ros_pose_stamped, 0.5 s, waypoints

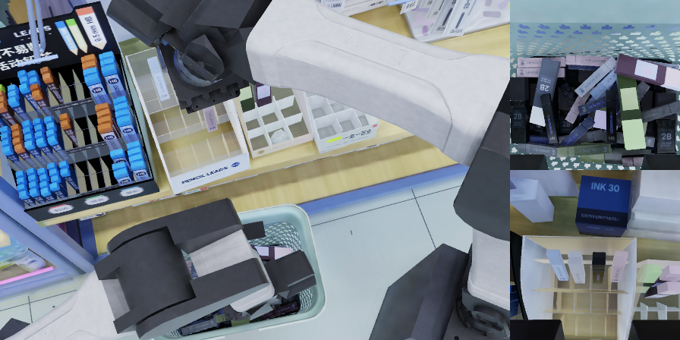R 293 2 151, 47 10 -88, 21 -98 0, 11. L 92 -2 -226, 30 8 -95, 4 -100 -7, 21. Camera -51 0 775, 36 -6 -93, -17 -98 0
right_pose: {position: {x: 0.2925, y: 0.0018, z: 0.1515}, orientation: {x: -0.963, y: -0.100, z: -0.248, w: 0.028}}
right_gripper: {position: 0.0107}
left_pose: {position: {x: 0.0916, y: -0.0025, z: -0.2259}, orientation: {x: -0.988, y: -0.016, z: -0.151, w: 0.038}}
left_gripper: {position: 0.0211}

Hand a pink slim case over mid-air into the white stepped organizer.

right_pose: {position: {x: 0.2937, y: -0.0018, z: 0.1375}, orientation: {x: -0.966, y: -0.093, z: -0.242, w: 0.021}}
right_gripper: {position: 0.0000}
left_pose: {position: {x: 0.0979, y: -0.0168, z: -0.2617}, orientation: {x: -0.988, y: -0.025, z: -0.154, w: 0.012}}
left_gripper: {position: 0.0218}
